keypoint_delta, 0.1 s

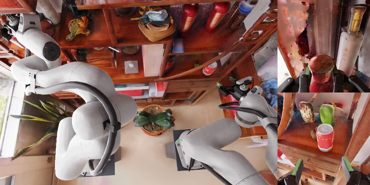R 507 983 409, -35 47 81, 92 0 40, 83. L -593 622 552, -78 20 59, 61 -1 80, 43. Camera 1122, -1 95 32, 100 1 0

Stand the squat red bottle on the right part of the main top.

R500500499504500502496500499 L501498500474498467523497529
